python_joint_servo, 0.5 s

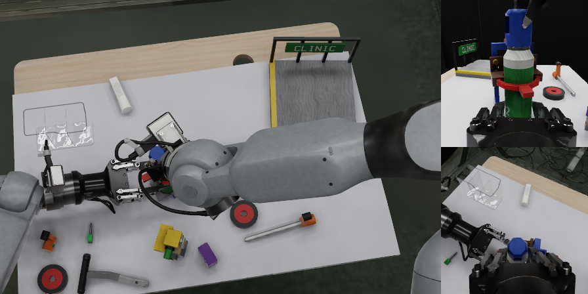R joints 52 76 -93 104 148 -16 41, 502 90 193, 43 25 -87, 52 -86 1, 33. L joints 14 -47 46 -57 -57 -25 64, 504 91 63, 8 -96 -25, -100 -8 0, 44. Camera 107 29 1270, 35 -5 -94, -14 -99 0
right.servo_j([0.904, 1.320, -1.631, 1.811, 2.589, -0.272, 0.721])
right.gripper.move(0.033)
left.servo_j([0.241, -0.821, 0.805, -0.999, -0.999, -0.442, 1.109])
left.gripper.move(0.044)

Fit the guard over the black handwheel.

right.servo_j([0.744, 1.369, -1.438, 1.770, 2.730, -0.046, 1.113])
right.gripper.move(0.000)
left.servo_j([0.240, -0.821, 0.805, -1.000, -0.999, -0.442, 1.112])
left.gripper.move(0.040)
